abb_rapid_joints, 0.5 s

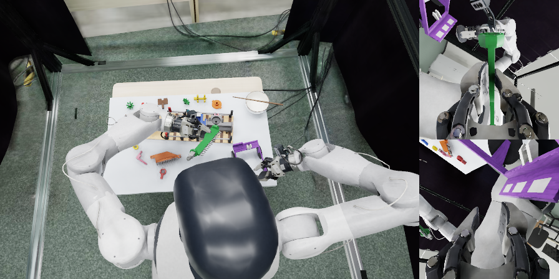R joints 70 -34 -109 -125 100 14 44, 237 -192 163, -7 78 -62, -76 -44 -48, 27. L joints 14 -55 15 -75 -99 6 -67, 390 -5 242, -28 -96 -7, 57 -22 79, 8. Camera 9 16 1235, 33 -2 -94, -5 -100 0
T_ROB_R: MoveAbsJ [70.2,-34.1,-108.8,-124.6,99.7,14.0,43.7], vmax, fine, tool0;
T_ROB_R: g_MoveTo 27.2;
T_ROB_L: MoveAbsJ [14.4,-55.1,15.3,-74.9,-98.7,6.2,-66.9], vmax, fine, tool0;
T_ROB_L: g_MoveTo 8.4;

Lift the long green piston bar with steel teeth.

T_ROB_R: MoveAbsJ [71.8,-29.6,-108.1,-124.2,85.4,-0.3,46.1], vmax, fine, tool0;
T_ROB_R: g_MoveTo 27.8;
T_ROB_L: g_MoveTo 0.0;
